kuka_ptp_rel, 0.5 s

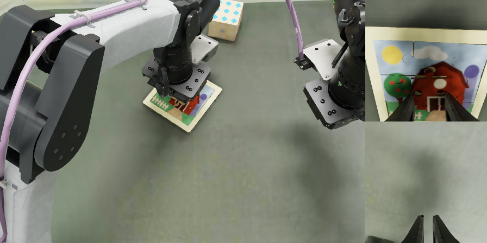R joints 3 86 64 -68 0 -19, 249 -215 125, 0 0 -100, 39 -92 0, 8. L joints -30 123 87 -52 1 0, 344 23 22, 1 -3 -100, -51 -86 2, 27. Camera -18 -13 718, 40 4 -92, 2 -100 -3

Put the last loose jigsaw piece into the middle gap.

R: GRIP(7.4)
L: PTP_REL {A1 0.03, A2 0.17, A3 0.21, A4 -0.16, A5 0.30, A6 -0.18}
L: GRIP(23.5)
